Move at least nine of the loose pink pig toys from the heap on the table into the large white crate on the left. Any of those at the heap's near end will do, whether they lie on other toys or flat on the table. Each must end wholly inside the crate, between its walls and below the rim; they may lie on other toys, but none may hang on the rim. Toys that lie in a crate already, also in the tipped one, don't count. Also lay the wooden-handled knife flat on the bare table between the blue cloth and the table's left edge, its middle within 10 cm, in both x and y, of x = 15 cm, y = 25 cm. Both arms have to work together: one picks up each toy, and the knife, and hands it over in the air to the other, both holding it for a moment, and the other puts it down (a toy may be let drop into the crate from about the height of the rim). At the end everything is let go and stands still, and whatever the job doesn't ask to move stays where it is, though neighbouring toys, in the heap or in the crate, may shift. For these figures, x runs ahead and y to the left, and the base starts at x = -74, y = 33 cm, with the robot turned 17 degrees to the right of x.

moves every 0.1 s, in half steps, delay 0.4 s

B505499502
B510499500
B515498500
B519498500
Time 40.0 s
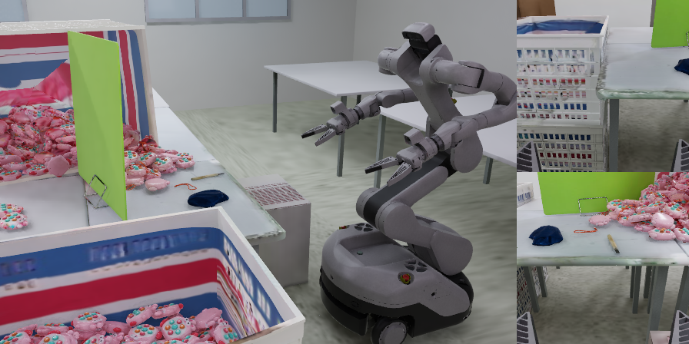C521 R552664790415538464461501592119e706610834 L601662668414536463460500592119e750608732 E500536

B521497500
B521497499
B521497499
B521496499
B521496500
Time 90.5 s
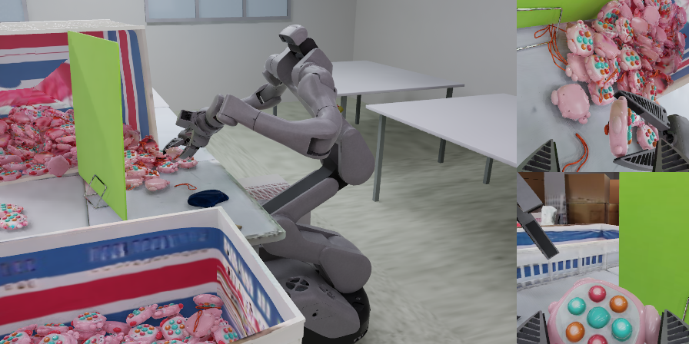C521 R418653711478513403402496521100e513634836 L428641695453555569518429569087e542600602 E500536

R510486478 L487512518499500502473
R504496491 L493508508500500500460
L497506503500500500460
R498504499 L498504499498500499460
L498506499498500499464
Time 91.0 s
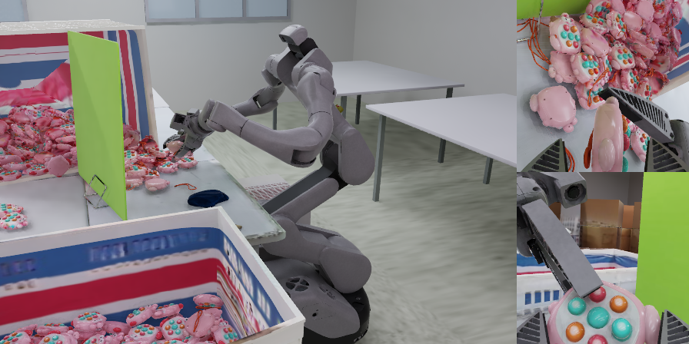C521 R422646703480508402402493519100e510637833 L423645703453554570519429568057e534606604 E500536

L498504499498500499464
L498504499500500500464
hold
hold
hold
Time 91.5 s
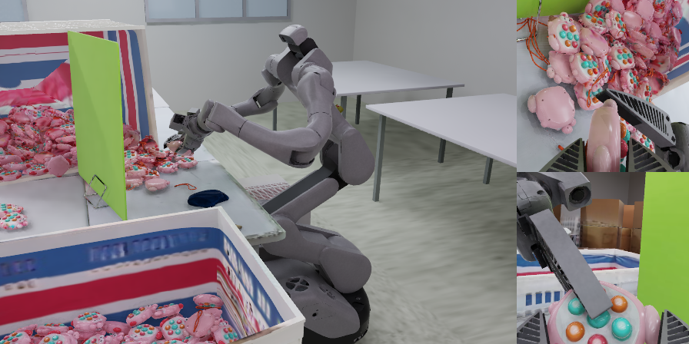C521 R422646702480508402402493519099e510637833 L423645703453554570518429568037e533607604 E500536

hold
R501498513500500500522
R504496527500500500522
R508502559505504498520 L507494488
R514510580508506495505 L515484478
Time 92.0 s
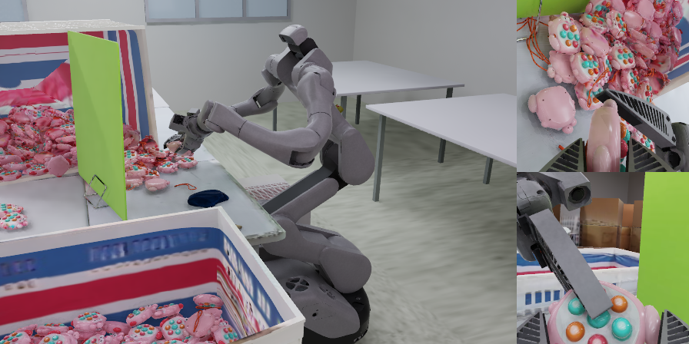C521 R422647702480509402402493519099e511636834 L423645703453554570518429568037e533606604 E500536

R523524601514508491500 L530474456497498501490
R521532617518512486500 L540470436496496500490
R523542624522516481500 L544480408491490501490
R522546626525518480500 L541486387489486502490
R522546626525518480500 L538506378487482499490
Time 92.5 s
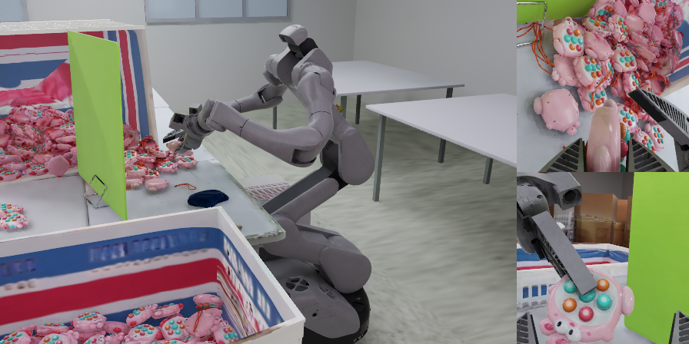C521 R422645722474515405403493525119e521628840 L425641696451554568518430569037e541600603 E500536

R520544627525518480500 L533518374485480499490e589472513
R517542629525520480500 L535530370483478500490e578520519
R516540631524520481500 L539544376488478498490
R516538631526520482500 L541546381489480496490
R514536632526520482500 L534532378488480498490
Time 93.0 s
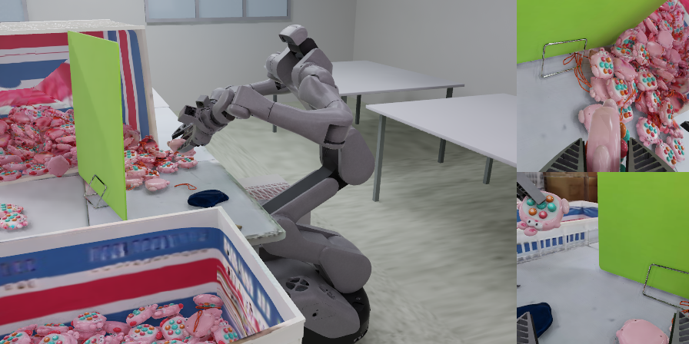C521 R424653754463539416408499540119e537614845 L430633664437558552511441580037e561591602 E500536

R517536629524520481500 L528522376489478502490
R514536632524520481500 L525516374488478504490
R512532618524518483500 L526514377489478502490e540516518
R512528603520516486500 L525510374488478504490e539502515
R510522575514510491500e506488502 L524516376486480503490
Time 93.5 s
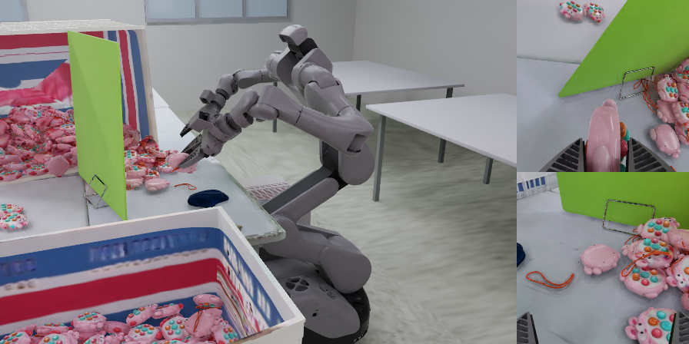C521 R426659783457559432416501554119e546604847 L436638632428562532496451587037e574597606 E500536

R507516554509506493500 L524514376486480503490
R503506531506504496500 L521514379487480506490e527510514
R501502515 L519518383489480506490e531500514
R502502507 L521548390490482503490
R502502507 L519562394490482505490
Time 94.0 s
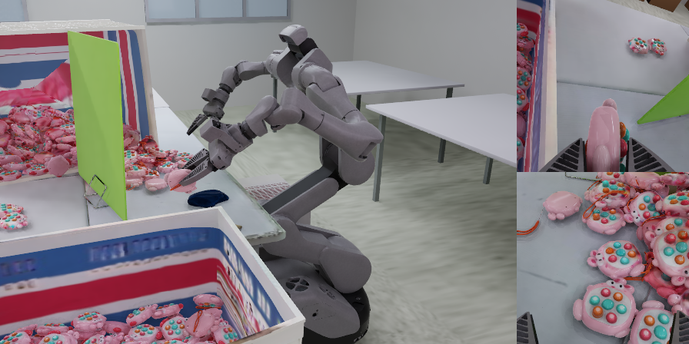C521 R428664804457572446422501563119e548598848 L442640597422562507480463591037e583603611 E500536

R502502507 L514562413492486505490e520512514
R502502507 L510562429494488504490e516502508
R500502506 L509550450496492500490
R500500504 L506532468497494501490
L501512485
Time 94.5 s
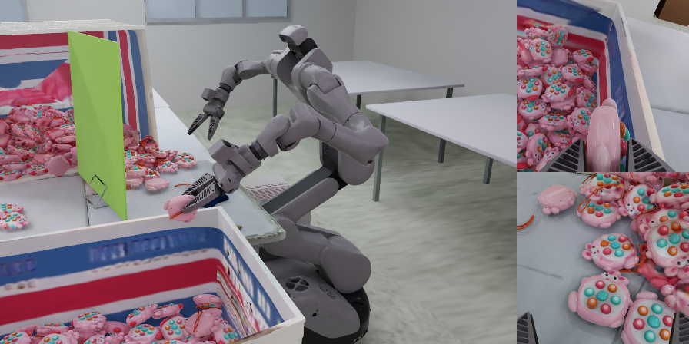C521 R428665805457573447423501563119e548598848 L446650568419557487466472590036e588607614 E500536

L500504500
L499500504
L497500503
L497498503
L497498503
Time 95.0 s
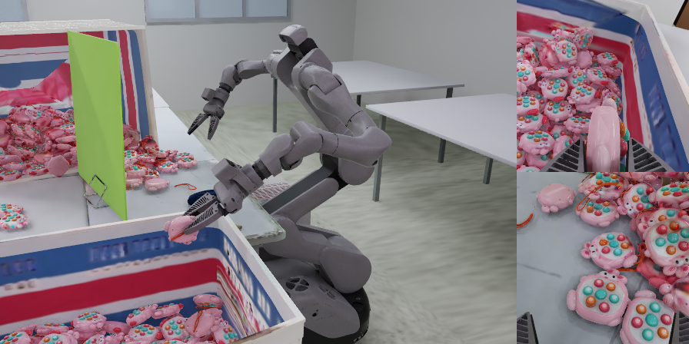C521 R428665806457573447423500563119e548598848 L448658560420557482462475589036e589608615 E500536

L497498503
L499498502
L499498502
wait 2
R495508490503498499500 L500498500500502500540
R492518482505494498500 L500498500500500500540
R483534461508488495500 L501502496500500500540
R476548446512484492500 L499502502500500500522
R470556437514480491500 L499498515503502499512
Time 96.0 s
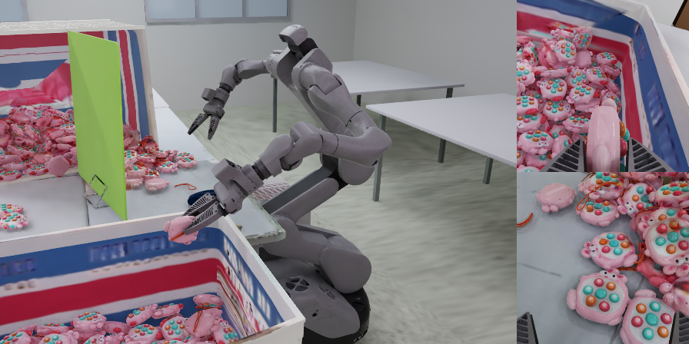C521 R427666805458574448422500563119e544598849 L447657560419556482463474589053e589608615 E500536

R469560437514480491500 L497494531504506500506
R473558447511486494500 L492482561507512498500
R478554457508490497500 L489474586510514497500
R483546472503494499500 L486468608512518496500
R486540482 L482464624513522494500
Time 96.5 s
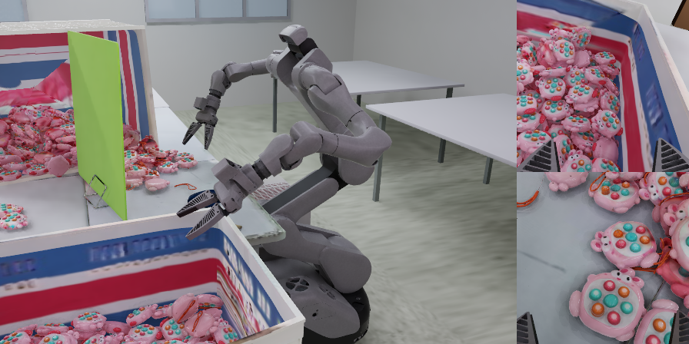C521 R422677794470582451415500553119e531598853 L447657562419557484463473589087e589608615 E500536

R487530484 L482466630513524494500e490450481
R489522485 L483468628513524494500e490440481
R490514488 L487484613511520494500
R491508490 L488490598511518494500
R493502491499500502460 L492492572508512497500
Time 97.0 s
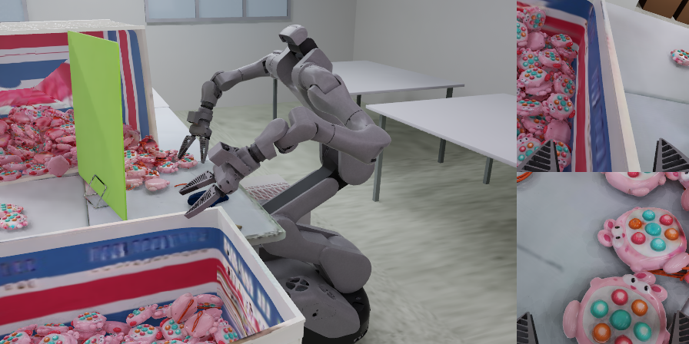C521 R420690789474584453413501549119e519599853 L444648590420559504477463590088e588604613 E500536

R494500493499500502460 L494492545503508497500
R498498493499498502460 L496496526e497482497
R498498493499498502460 L498498510
R498498493499500502460 L500500506
R499498491497500501460 L498498506
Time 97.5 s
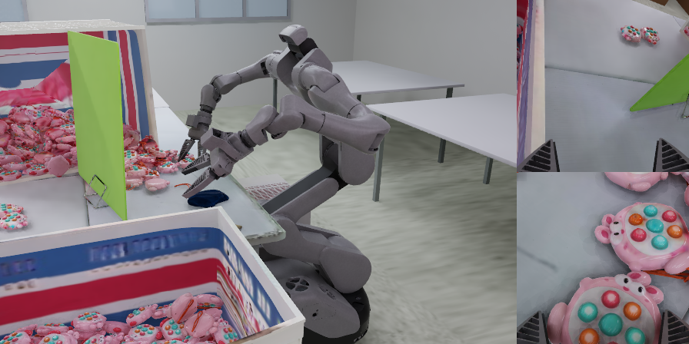C521 R418692788473584453413500549097e518600853 L441646611424562519487457589088e585596610 E500536

R500500494 L498496506
R501500496 L499498504
hold
hold
hold
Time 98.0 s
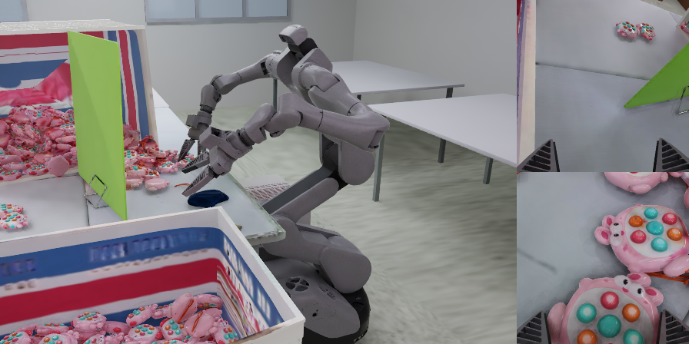C521 R418692787473584453413499549097e518600853 L441646612424562520488457589088e585594610 E500536

R503492499
R504482500
R507454498497500503490 L499498515502502501500
R515436499492500503490 L497496531504504500500
R518414486484500509490 L493494562507510498500
R515396472476500512490 L489492584508514497500
R509394443470498516490 L484488608512520496500
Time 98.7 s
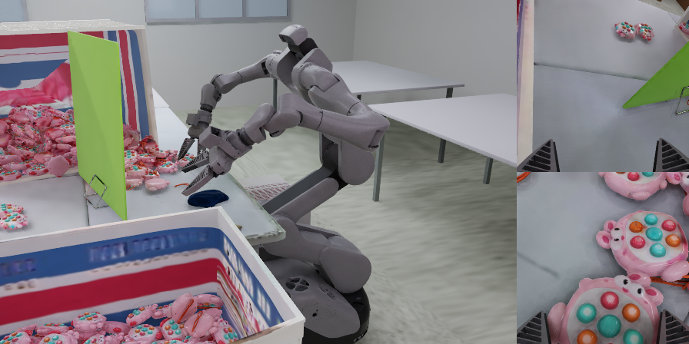C521 R419685786471582450413499549097e522600853 L441645615424562521489455589088e583592609 E500536

R501402425469498518490 L481484621513522494500
R496426400470492516490 L481480628513522494500
R491450385472486517490 L481480628512522496500
R484464369472482517490 L480482630512524496500
R482472362472480517490 L480482630512524496500
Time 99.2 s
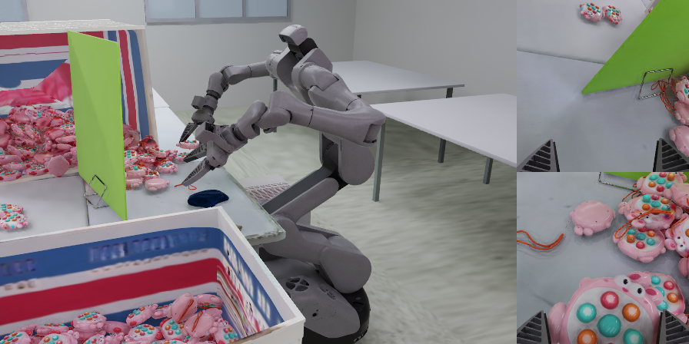C521 R422664776465567435412501548097e530602852 L438643637430561538498446584088e578587607 E500536

R477476365473480520490 L467452631513524501500
R477476365473480520490e422546485 L460438648514526503500e394590470
R476474367475480520490e410542483 L453440666516528504500e376616476
R473470370477480521490 L453446683515532506500e359616487
R482462384480484518490 L448458658510526508500e373590501
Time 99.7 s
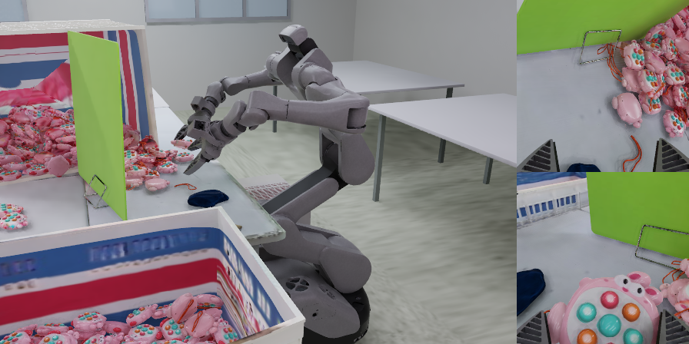C521 R420658743470544415406501534097e523611849 L437645665442560555506436577088e562582604 E500536

R488452397483488515490 L448476602505514510500
R502448422491492512490 L457508556502502505500
R507446443496498509490e483520487 L466520543
R517466461e502526488 L475518527499500502473
R511482476 L482512519499500502473
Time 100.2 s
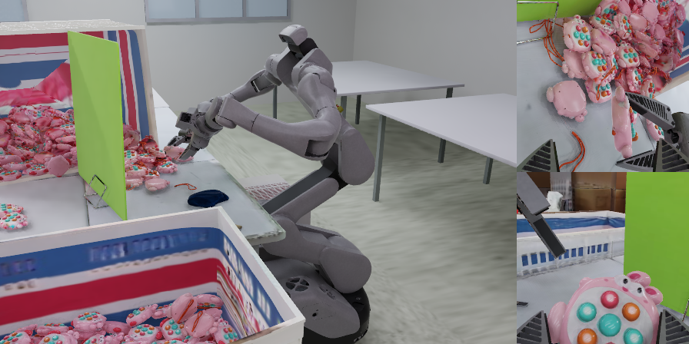C521 R420655711480523405402497520097e506619845 L428642696452554569518429568088e542600602 E500536

R504494491 L489506506499500502460
L494502500497500501460
L497502497498500499460
L498504495498498499467
L498504495498498499467
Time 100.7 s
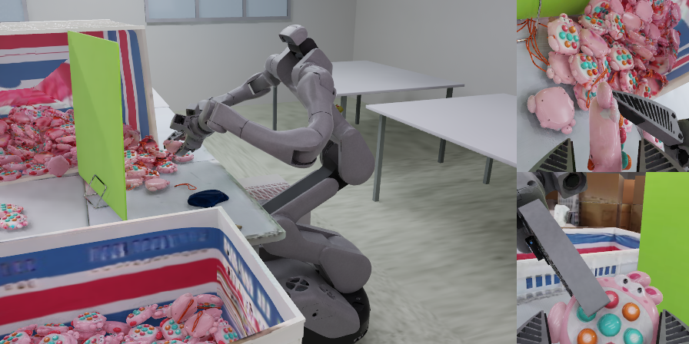C521 R422646703480520404402494519097e501621843 L423645704452553570519428567043e534606604 E500536

L497504497497500501467
L495502496
L497502497
L497502497
L497502497
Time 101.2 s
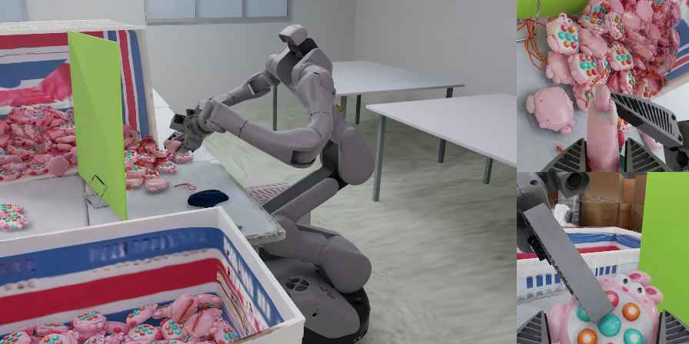C521 R422647703480521404402493519097e501622843 L423645704452553570519429567033e534606604 E500536

L497502497
L497502497
L497502497
L497502497
R504498512500500500525 L497502497
R505496526500500500525 L497502497
R509500555501506496523 L506498483
R514506574505510493505 L517484479
R524524599508520486500 L530474456500498500490
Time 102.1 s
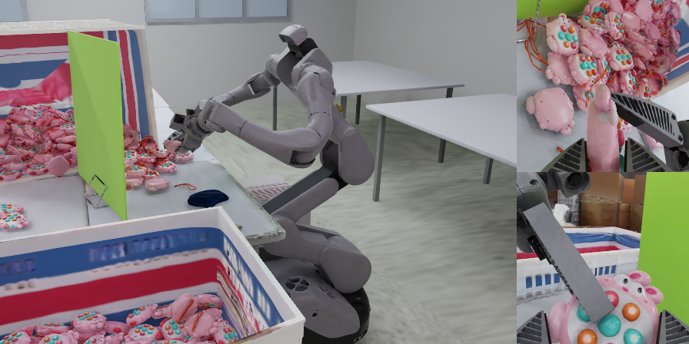C521 R422646704479521404402493520107e506621844 L422645704452553570519429568032e535605604 E500536

R524530616511528483500 L537470437498496499490
R525538625512534479500 L540482408494490500490
R522542626513538477500 L537488388489486502490
R517542629515542478500 L535506376487482501490
R518538627513542477500 L529518370485480501490e587474512
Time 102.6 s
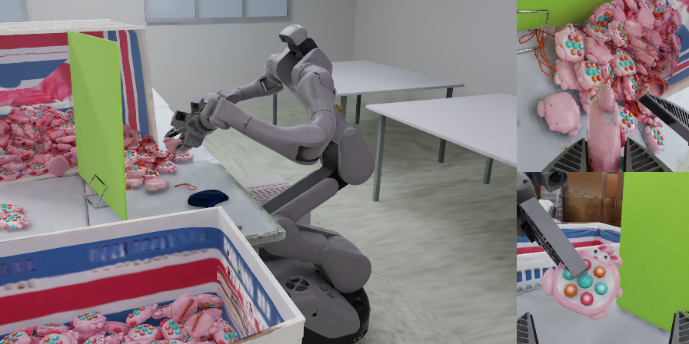C521 R422645724467526409406495533119e523617845 L425640694449554567518430569032e542600602 E500536

R518534627513542477500 L529534370484478498490e571520516
R515532628513542477500 L531542375489478496490
R518534627512542479500e578456465 L529542378491478496490
R517534629514542480500e565460465 L526532375489478500490
R515528628514540480500 L524524376489478502490
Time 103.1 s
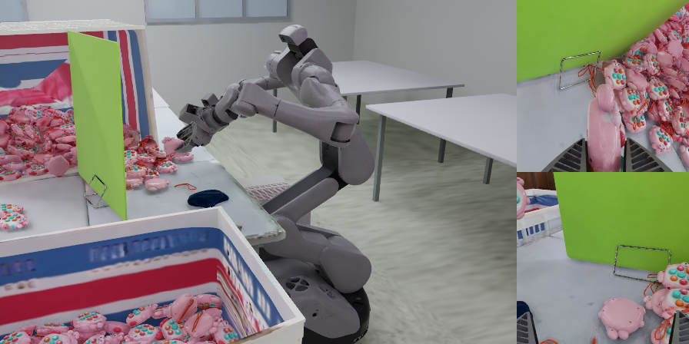C521 R425653759442545432425504566119e554605842 L430635656434558548508443581032e564591603 E500536

R516530626514540480500 L520520375489478502490
R516530626514540480500 L519516372487478501490
R515528622512540481500 L517510372486478503490e534506513
R514526604511534483500 L517508372487478506490e535498514
R513522589510528485500 L518516374488478504490
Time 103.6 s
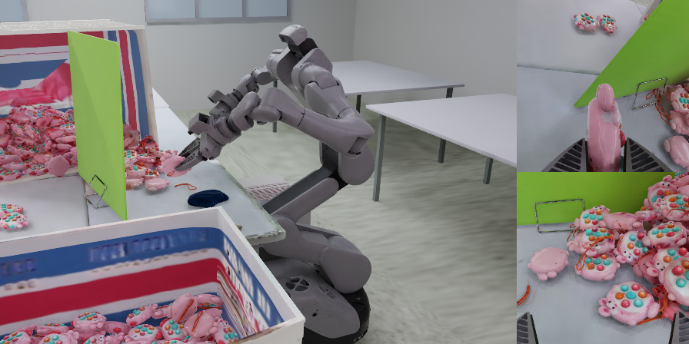C521 R428659792431562463455504589119e567595837 L435639622425561525492454588032e576599607 E500536

R510516564506520490500 L518524376488478504490
R508512541505512493500 L514526381488480504490e522504510
R503506520501506496500 L513542389490482505490e524500511
R502504505 L514560390490482505490
L513568411492486503490
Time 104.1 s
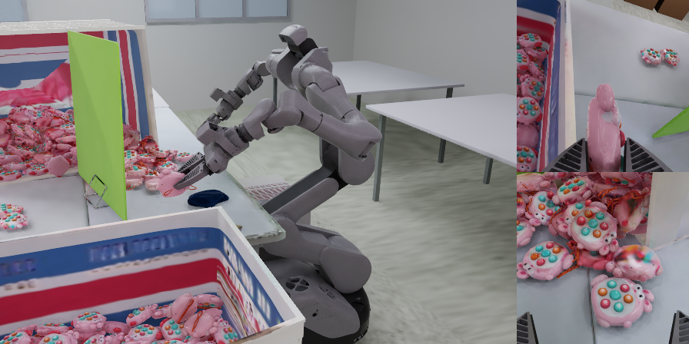C521 R430664814432572486480500598119e568591837 L438641587420559500475466591032e582603610 E500536

L509564426494488504490
L505546448497492503490
L504532467497494503490
L501514485
L500506500
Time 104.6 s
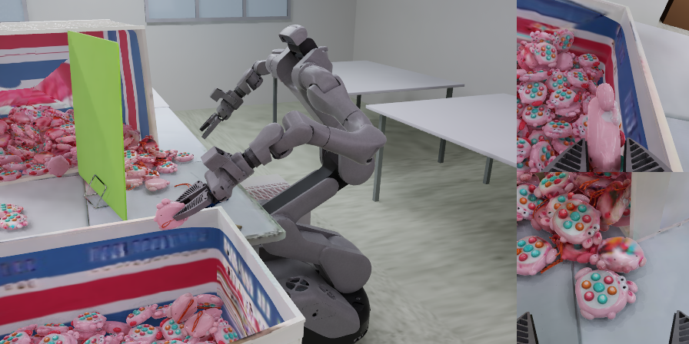C521 R430664816433573487481500598119e568591837 L441654563419556485465473590032e585606612 E500536

hold
hold
hold
hold
hold
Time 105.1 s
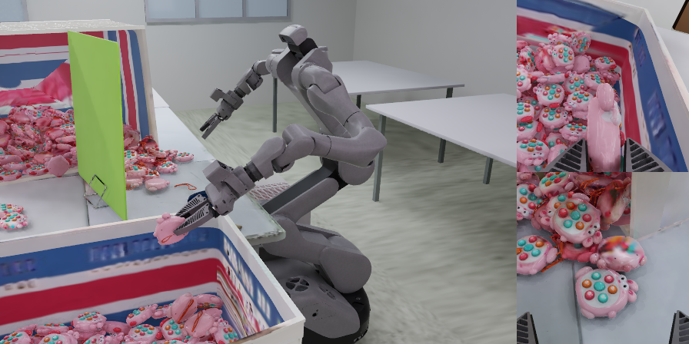C521 R431665816433573487481500598119e566591838 L442658559419555482462474589032e585608613 E500536

hold
R489508500501500496500 L499500502500500500540
R479516498 L499500502500500500540
R456530492504498491500 L500500500500500500540
R441544486501500485500 L501500498500500500526
R426550480504496484500 L499496513503502499516
R424556480504496484500 L498492527505504498507
R437556480502496488500 L494480560508510497500
R451556483501498492500 L492470583510516497500
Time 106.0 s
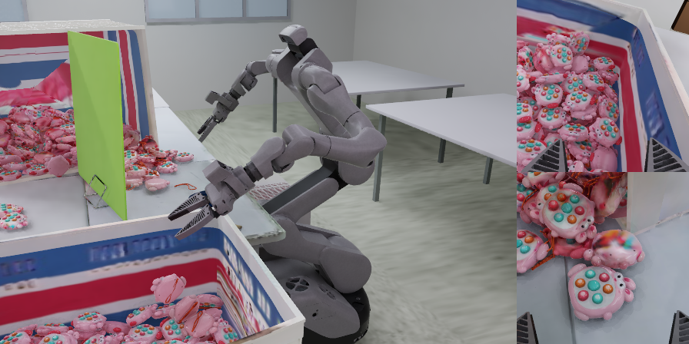C521 R424671816439578490483500599119e554593845 L441658559418555482463474589081e585608613 E500536

R464548488 L489464607512520496500
R471538491 L489462622513522494500
R479528494 L490462627513522494500
R481522493 L490466627513522494500e491450484
R485514494 L489474613511520494500e491446484
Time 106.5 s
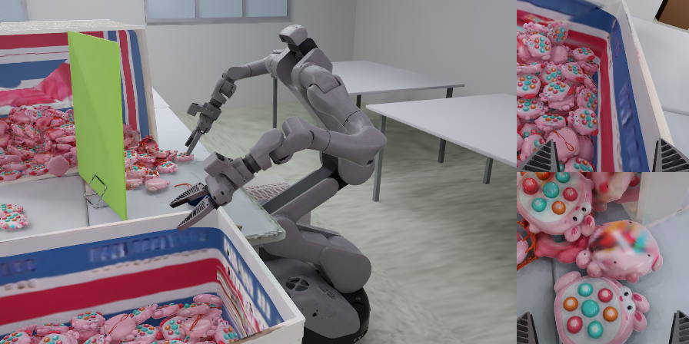C521 R411686813448585490482500598119e529596853 L440654576419558495470467590087e585605612 E500536

R486508497 L493488596509518493500
R489502496499498502460 L495492569506512496500
R491498496499498502460 L495490545504508500500
R493498497501500503460 L497494525
R494496498501500503460 L498496510e499488497
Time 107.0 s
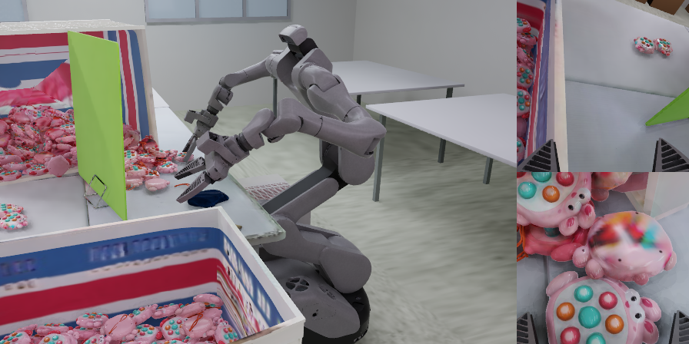C521 R409692813448585491482500598110e525598853 L437646608423561517485457589087e583598609 E500536

R495496496499500502460 L500496506e501488498
R495496496499500502460 L500498504
R495496496 L500498504
R497498497 L499496504
hold
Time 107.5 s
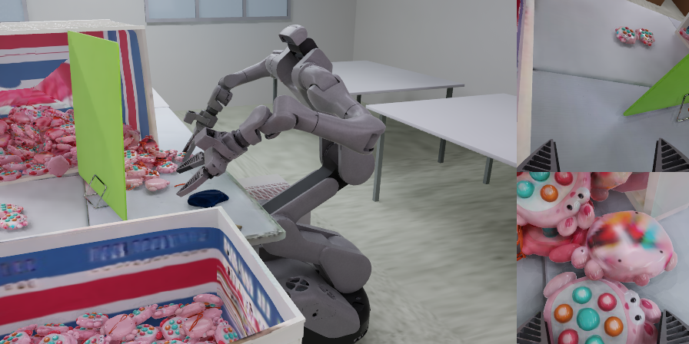C521 R408692813447585491482499598098e524598853 L437646612423561520487456589087e582595608 E500536

hold
hold
hold
R501492503
R503484503
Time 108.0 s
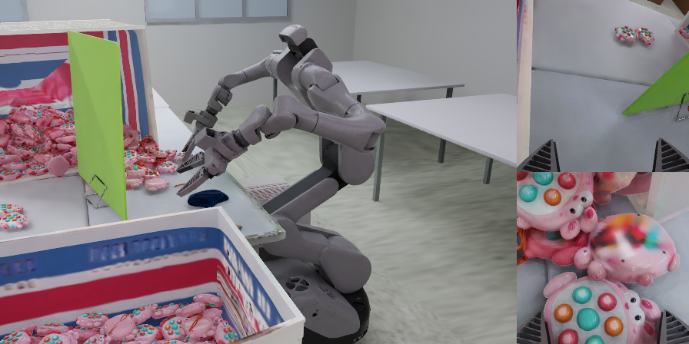C521 R408692812447584490482500598098e524598853 L437646612423561520488456589087e582595608 E500536

R510460502498500506490
R520442499497500507490
R524418488496500516490
R526404471495500524490
R520402448493496529490 L499498515501502498500
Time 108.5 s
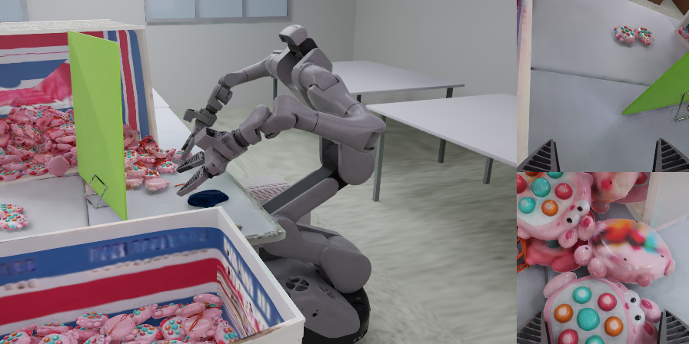C521 R407685812443582490482499598098e530598852 L437645612423561520488456589087e582595608 E500536

R514404430490492531490 L497496529503506497500
R512430408487480527490 L497496559506510496500
R512452391486470525490 L494492583510514497500
R509472377486460520490 L491490608510518495500
R506484367485452518490 L489486624513522494500
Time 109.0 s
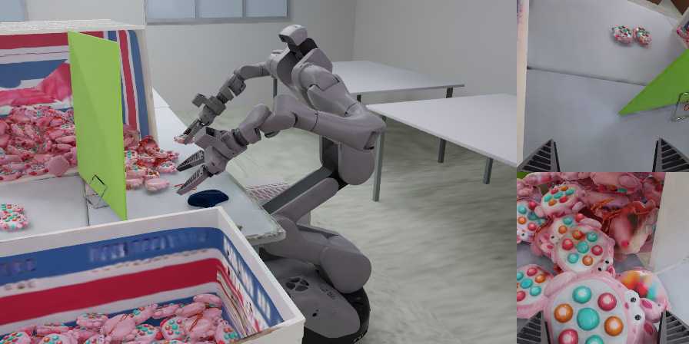C521 R411664802428568485478499598098e545598849 L437645615424562522489454588087e580593608 E500536

R505490369485450518490 L487484628511524494500
R503490370487450518490 L487482628513524494500e447446488
R502490368487450518490 L487480628512522496500e440462488
R502490366487448518490 L478458624510522502500
R502488366487448518490 L472450622509522504500
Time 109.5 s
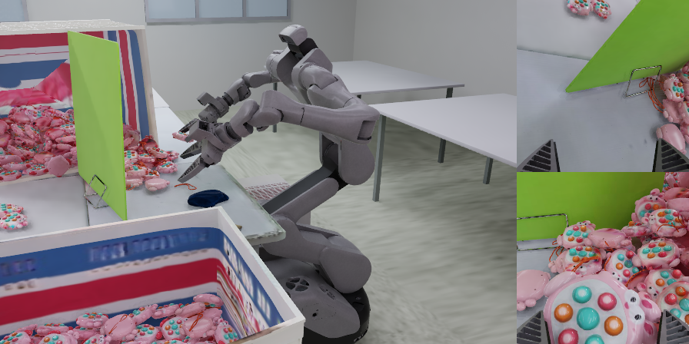C521 R414658770430550449443504582098e549604845 L435642644433561542501443582087e573585605 E500536

R500486367486450520490e382552502 L470444634512524502500e406592477
R500484367486450520490e370548493 L465448647514526503500e392614484
R496476372488450521490 L463454640512524507500e394590498
R498468388490460520490 L462486599507514505500
R501458404494470517490 L464510578503508503500
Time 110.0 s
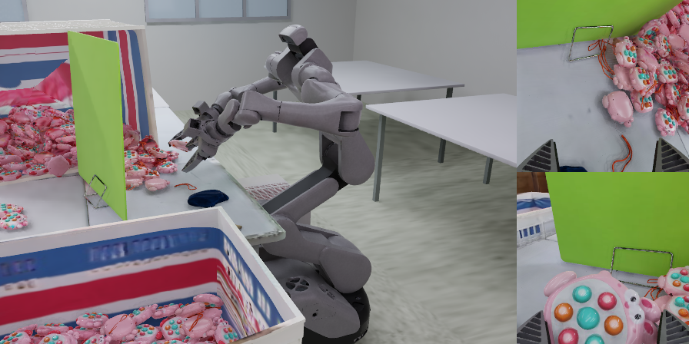C521 R417657736455533417413502548098e528613847 L434644673446560559507433574087e558584602 E500536

R511454427496484509490 L461520556
R515454446497494507490e479516488 L466524543
R520474465e502522490 L475518527499500502473
R510484478 L482512519500500500473
R503494493 L489508506500498500460
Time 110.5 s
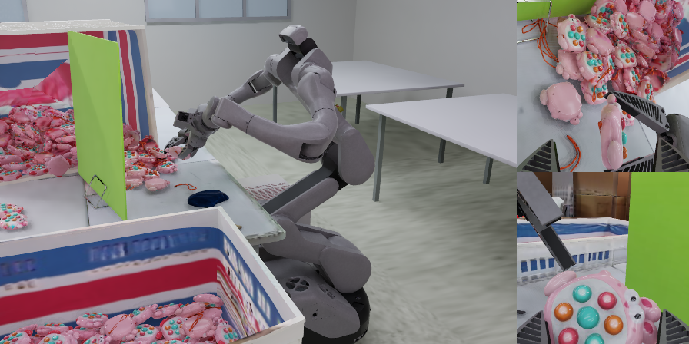C521 R419652709479522405402493520097e504619845 L426643699453555569518429568087e539602602 E500536

L494504500499498502460
L498504499497500501460
L497508497497500501464
L497508497497500501464
L500508496498500499464
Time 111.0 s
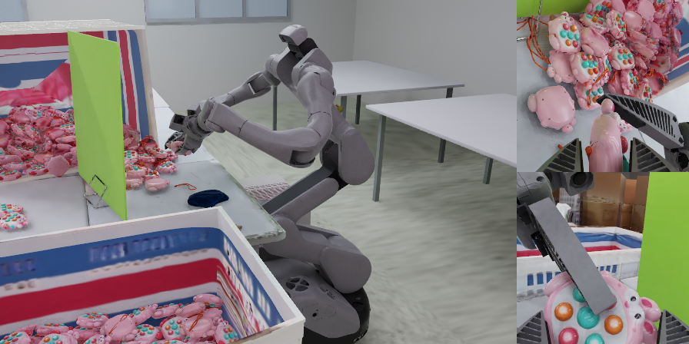C521 R423647703480521404402492519097e502621844 L423645703453554570518428567037e533606604 E500536

L500506496
L500506496
L500506496
L500506496
L500506496
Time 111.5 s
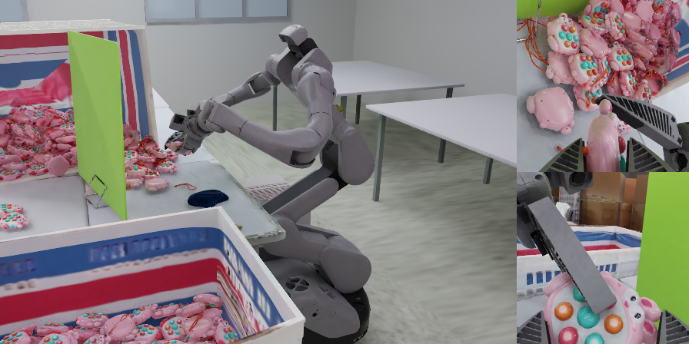C521 R422648703480521404402492519097e503620844 L423645704453554570518428567037e534606604 E500536

L499506497
L499506497
L500506496
L500506496
R501498513501500498524 L500506496
R504496527501500498524 L500506496
R504500557502506494522 L506500483
R508508580505510491505 L514486480
R508526606509518487500 L527474459497498501490
R505534622513524483500 L534470440497496501490
R501542631514528482500 L538478412493490502490
R497542632514530480500 L538486395489486502490
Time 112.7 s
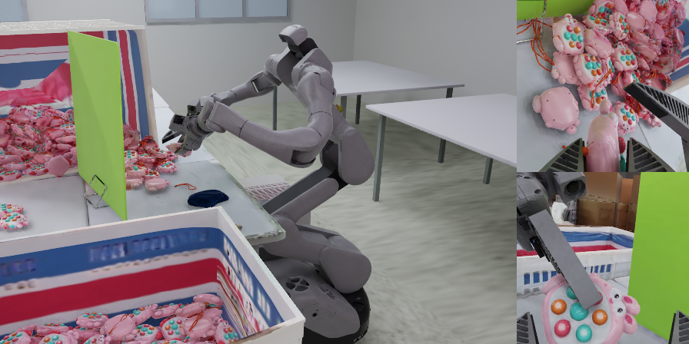C521 R421644714476522405403492522119e511619845 L423645700452555569518429568037e537603603 E500536

R494540633516532480500 L534502383487482501490
R495538629514530480500 L530514377485480501490e590466511
R493536630514532480500e560478493 L531528370483478500490e579508518
R490534631516532480500 L537542377486478497490
R491532629515532482500 L536544383489478496490
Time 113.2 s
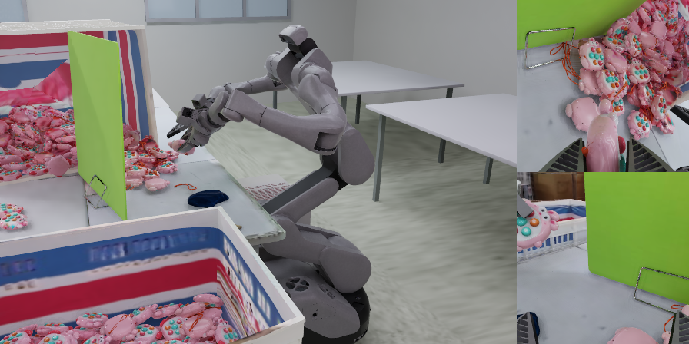C521 R418650746458537417411499545119e533613847 L429635677443556560514435575037e554593601 E500536

R489532629513532482500 L531534381489478500490
R489532629513532482500 L525524379489478502490
R487534634515532482500 L523518378489478502490
R489534635515532482500 L522512376486478503490
R490532633515532482500 L521510373485476505490
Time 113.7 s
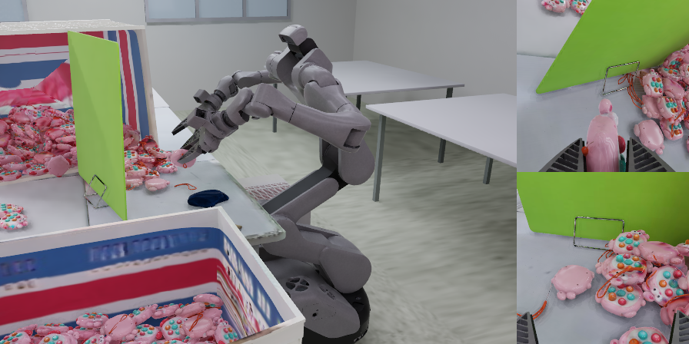C521 R414656779444554437427503568119e544607847 L435637642430561537500449586037e572595605 E500536

R490528614512528485500 L520510375487476506490e540508518
R492524598511524487500 L520510377487478506490e541494516
R495518569508516490500 L522526382488480504490
R497514546505510493500 L519530383488480504490
R500508523501506496500 L518544393490480505490e526514516
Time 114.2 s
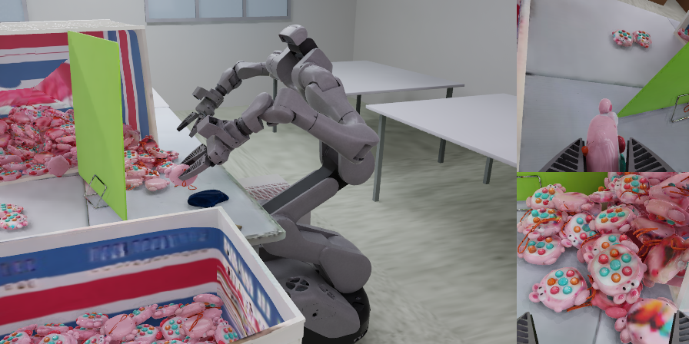C521 R410662812438568461448501586119e545602848 L439638608422561512483461590037e581605610 E500536

R502504507 L513552398489482506490e530508518
R502504501 L516566414492486503490
L514566430495488502490
L508546452497490503490
L505528470497494503490
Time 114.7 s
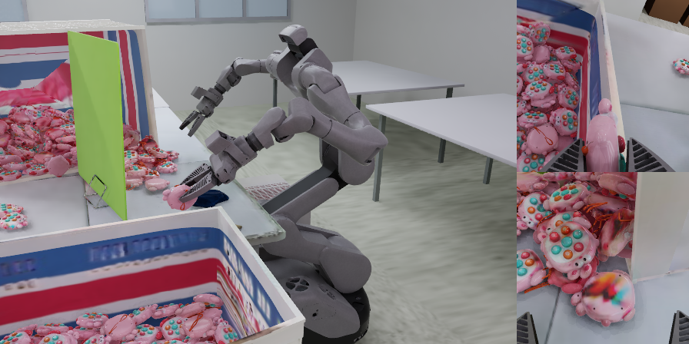C521 R409664822438573470456500590119e543601849 L444649575419558488467472590037e587608614 E500536

L501512485
L501504496
hold
hold
hold
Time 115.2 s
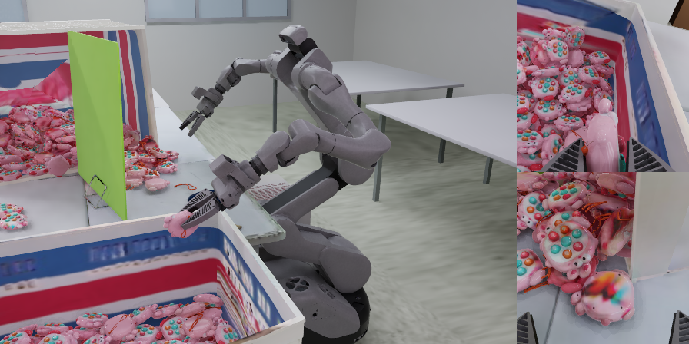C521 R409665822438573470456500590119e542601849 L446658566419556482462475589037e590610616 E500536

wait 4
R491508496503496497500 L500500500500500500540
R484516492506492496500 L500500500500500500540
R466532483513486494500 L500500500500500500540
R453546478518480492500 L500500500500500500522
R444552472519476490500 L499496515503502499512
R443558470519476490500 L495492530504506500505
R454556474516482493500 L490480565510512497500
